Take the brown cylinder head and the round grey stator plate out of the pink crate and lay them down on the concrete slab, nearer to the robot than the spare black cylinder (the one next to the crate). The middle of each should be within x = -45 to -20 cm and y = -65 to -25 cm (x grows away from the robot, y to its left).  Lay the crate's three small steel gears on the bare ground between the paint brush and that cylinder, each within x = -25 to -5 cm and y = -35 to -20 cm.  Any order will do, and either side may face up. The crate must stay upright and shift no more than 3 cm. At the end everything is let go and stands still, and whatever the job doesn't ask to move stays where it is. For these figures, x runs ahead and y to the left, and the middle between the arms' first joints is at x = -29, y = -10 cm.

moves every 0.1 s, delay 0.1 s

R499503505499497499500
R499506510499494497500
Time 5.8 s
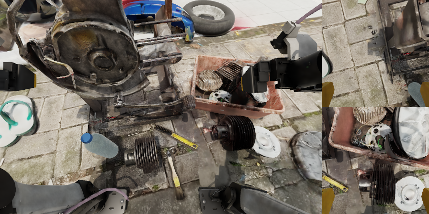C559 R572565306500590544600498502094 L405563307502588548600499498094

R497514524497486493492
R495521535496479490493
R493529547493471486488
R493532553492466483491
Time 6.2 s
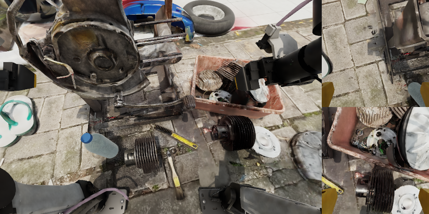C559 R570571314499592540599495515086 L405563307502588548600499498094

R493530558494462480487
R494527561496460479491
R495525561496459479487
R495526562496459479491
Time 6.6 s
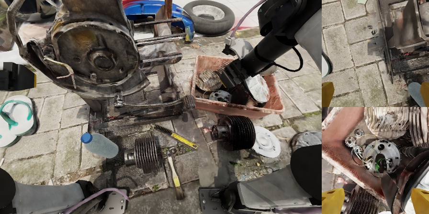C559 R567585332500596529585484551069 L405563307502588548600499498094

R495528562495458480488
R495528561495458480491
R496529555495462482488
R496530550495466483492
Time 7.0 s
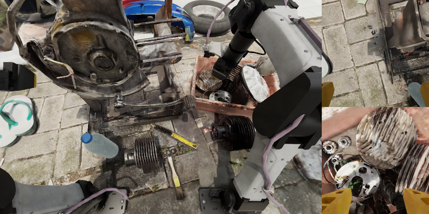C559 R565598354507597523550477583051 L405563307502588548600499498094

R497527538496474487493
R498525530497481490500
R499517518498488494500
R500510512500492496500
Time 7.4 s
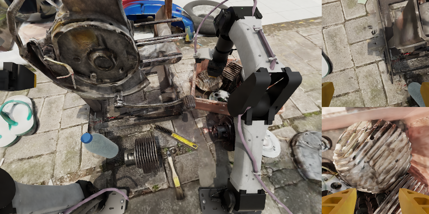C559 R564607364511598519531478593045 L405563307502588548600499498094

R499504507501495497500
R498499505501497498500
R498499505501498498500
R498500505501498498500
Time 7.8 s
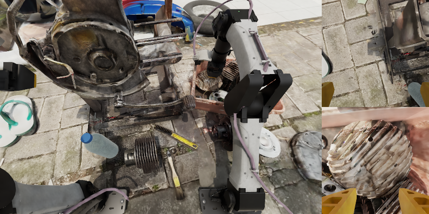C559 R564609365512598519527479594045 L405563307502588548600499498094

R498502504
R498502503
R498501502
R499501502
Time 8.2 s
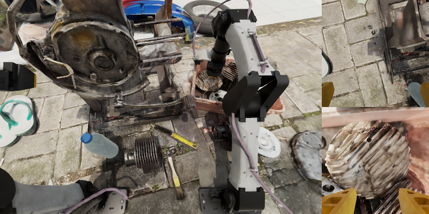C559 R564609365513597519526478594045 L405563307502588548600499498094

hold
hold
hold
hold
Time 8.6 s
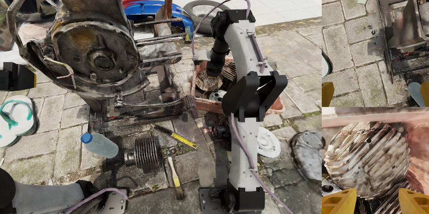C559 R564609366513597519525478594045 L405563307502588548600499498094

hold
R500502500
R500505500
R501513496497500501500
R502511493497500501500
R502509494498500501500
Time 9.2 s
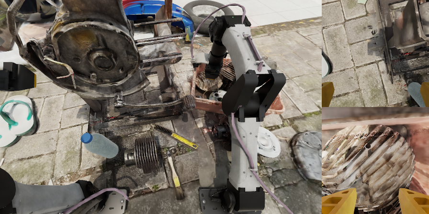C559 R564615367513597518525479595045 L405563307502588548600499498094

R503508493497500501500
R502501494
R502505494497501501500
R502506494497501501500
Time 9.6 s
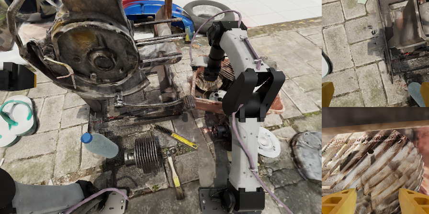C559 R564618367514598516524481595045 L405563307502588548600499498094

R502507494497501501500
R503507494496501501500
R503507494496501501500
R502507496497501501460
R502507496498501501460
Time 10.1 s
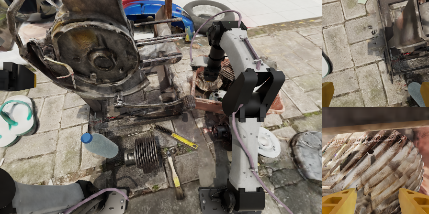C559 R564618366513598515524482595036 L405563307502588548600499498094

R503506499499501501473
R502506498499501501473
R501506499499500501473
R501506499
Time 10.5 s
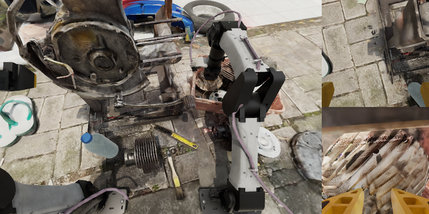C559 R564618365513598514524483596028 L405563307502588548600499498094

R501506499
R501505499
R502505498
R501505499
R501505499
R501505499
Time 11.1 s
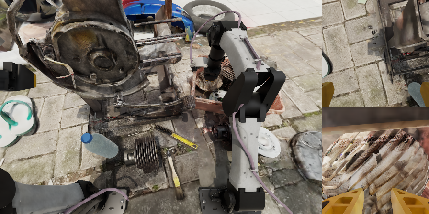C559 R564618365513598514524483596028 L405563307502588548600499498094

R502505499
R501505499
R501505499
R502505499
R501505499
R501505499
R501504498
R501503497498501500490
R500501494497501501490
R499498492496501501490
R498494487495501501490
R497491483495502502490
R495487476494503502490
R493484468493503503490
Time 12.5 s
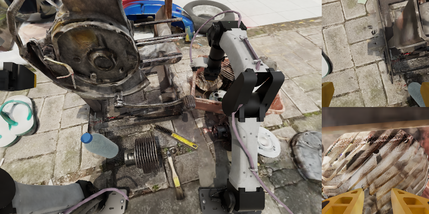C559 R564618365513598513524484596028 L405563307502588548600499498094

R491480460492505503490
R491477457492506503490
R492470460495508502490
R493463462498510502490
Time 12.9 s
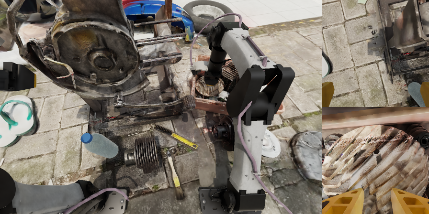C559 R562618356512599504528493596028 L405563307502588548600499498094

R492452470505515502490
R493440476511521501490
R492426484519529501490
R490416487524536501490
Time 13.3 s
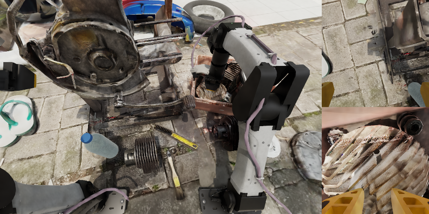C559 R562615347511599498542498591028 L405563307502588548600499498094

R486414479525540502490
R485419470523543504490
R488430453517541506490
R492440442514538507490
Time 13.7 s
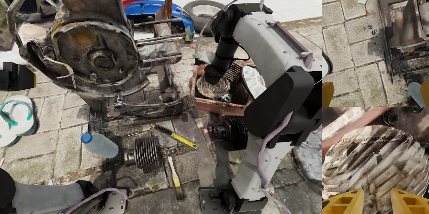C559 R557599341510599510571485569028 L405563307502588548600499498094

R502450430510532509490
R508457423507527511490
R519465420506523512490
R528472421506521511490
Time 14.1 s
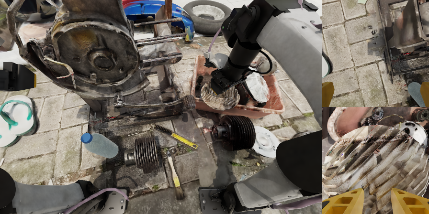C559 R558590319507599510589490544028 L405563307502588548600499498094

R541478426506520507490
R546483429505519504490
R551488433505517502490
R554492435504515499490
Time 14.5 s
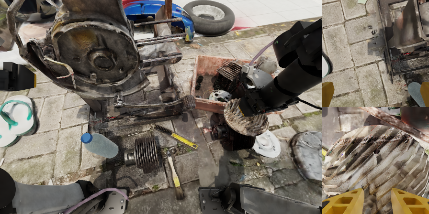C559 R574587295503600508598495519028 L405563307502588548600499498094

R553495437504513498490
R550498437503512498490
R543506438502513499490
R538513440502515500490
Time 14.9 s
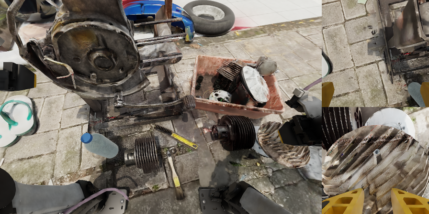C559 R596590273505600506600496492028 L405563307502588548600499498094

R529524446502518501490
R522531450501520502490
R512540461501520502490
R507546470501520501490
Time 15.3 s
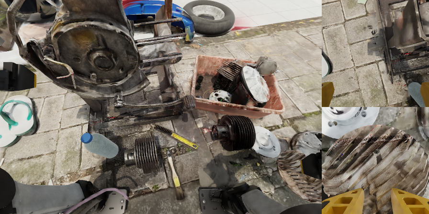C559 R608602254503600503594498465028 L405563307502588548600499498094

R502549482501517499490
R497550489500516498490
R496541495500513498490
R496533496500511498490
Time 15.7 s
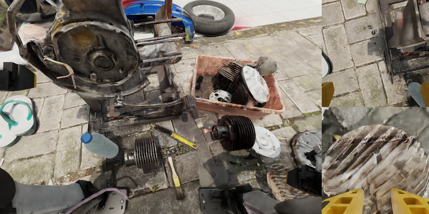C559 R610622248504600503587498451028 L405563307502588548600499498094

R499521496500508498490
R500512497500506498490
R501504498500504498490
R502502499500503498490
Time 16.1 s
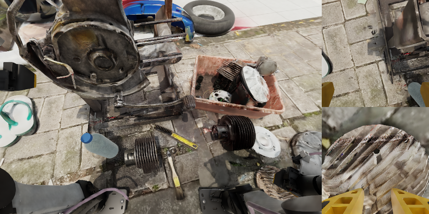C559 R608631247503600503584499446028 L405563307502588548600499498094

R502501499500503498490
R502501499500503498490
R502500499500502498514
R502498499500502498509
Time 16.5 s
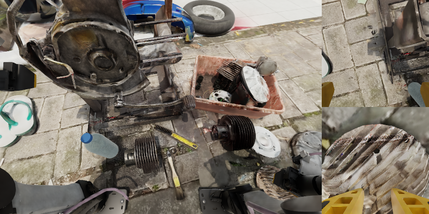C559 R608632247503600503583499445028 L405563307502588548600499498094

R502498499500502498507
R499496498
R499496498
R499496498
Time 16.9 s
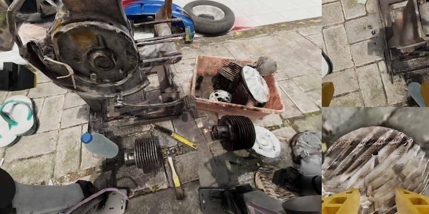C559 R609632248505600503583498445037 L405563307502588548600499498094

R499496498
R499496498
R499496498
R500496499
R501497499
hold
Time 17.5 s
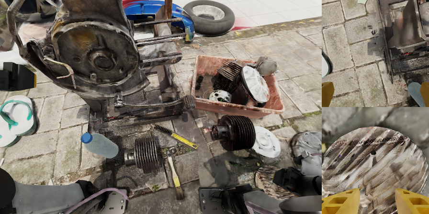C559 R609632247506600503582497443037 L405563307502588548600499498094

hold
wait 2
R500496500
R500492500
R500481503500499500500
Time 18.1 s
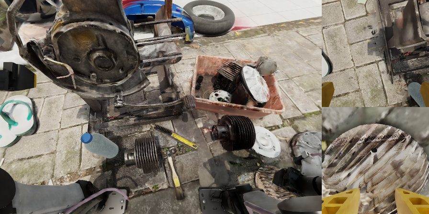C559 R608631247505600503582497443037 L405563307502588548600499498094

R502471507500497499500
R501456516500494498506
R497446524500490498506
R488443536500486498511
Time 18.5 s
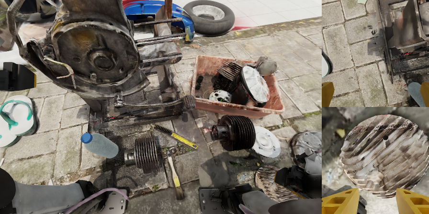C559 R604622248499600501584501446040 L405563307502588548600499498094

R482443543500483498508
R473450551500482498500
R467455555501482497500
R461465560502486497500
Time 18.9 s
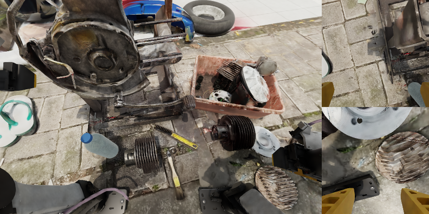C559 R594604261497600498595502468049 L405563307502588548600499498094

R457472563502490497500
R456483567501497497500
R455489569500502496500
R456494572500507495500
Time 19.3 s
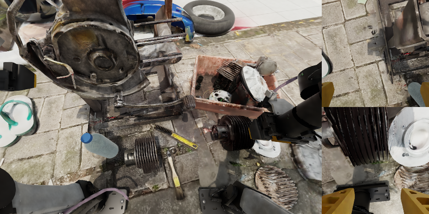C559 R579596282501600498599499488049 L405563307502588548600499498094

R457497573500511493500
R462500576502513492500
R465502579504515491500
R474507579505515489500
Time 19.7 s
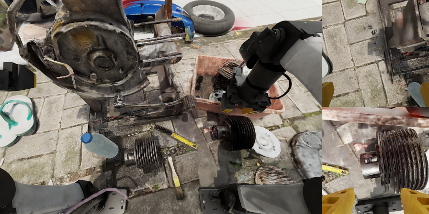C559 R564595305506600496599493484049 L405563307502588548600499498094

R481513577505514487500
R493522567503511485500
R501529559501508483500
R508536544497505482500
